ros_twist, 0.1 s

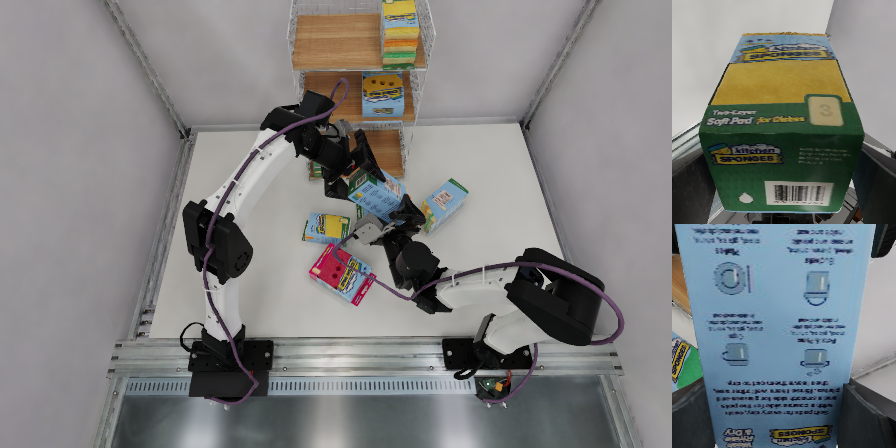R 296 -90 210, 97 23 8, 9 -65 75, 68. L 316 -27 265, -2 -75 -66, 11 -66 74, 85. Camera -158 15 939, 49 3 -87, 0 -100 -4

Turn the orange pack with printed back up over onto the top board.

right_twist: {linear: {x: 0.000, y: 0.000, z: 0.000}, angular: {x: 0.00, y: 0.00, z: 0.00}}
right_gripper: {position: 0.028}
left_twist: {linear: {x: 0.000, y: 0.000, z: 0.000}, angular: {x: -0.01, y: -0.01, z: -0.03}}
left_gripper: {position: 0.086}
